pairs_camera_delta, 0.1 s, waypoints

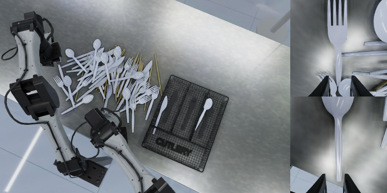R -116 167 937, 0 23 97, 99 -12 3, 22. L -379 -143 1001, 3 33 94, 95 -32 8, 25. Camera 1002, 0 -23 -97

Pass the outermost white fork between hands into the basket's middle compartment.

R: position x=+2 y=+6 z=+14 rotation rx=-0.3 ry=+0.8 rz=+0.3 grip=+1 | L: position x=+0 y=+0 z=+0 rotation rx=-0.2 ry=+0.0 rz=+0.0 grip=-1
